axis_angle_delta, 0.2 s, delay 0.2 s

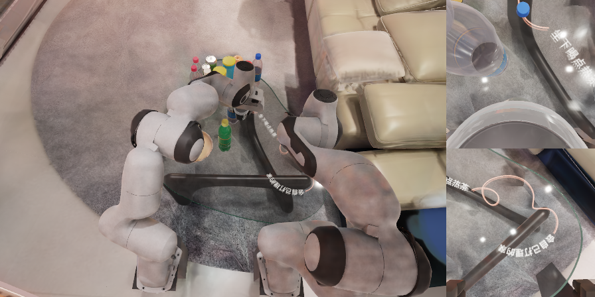R 362 -298 309, 0 0 -100, -64 -77 0, 78. L 612 -75 191, 2 -1 -100, -17 -99 1, 61. Camera -181 -21 1175, 51 2 -86, 4 -100 0

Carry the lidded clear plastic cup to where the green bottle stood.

right position: 0.0 0.0 0.0; rotation: -0.09 -0.84 -0.54 0.1
left position: 0.4 8.4 4.8; rotation: 0.07 0.12 -0.99 10.5; gripper: 5.6
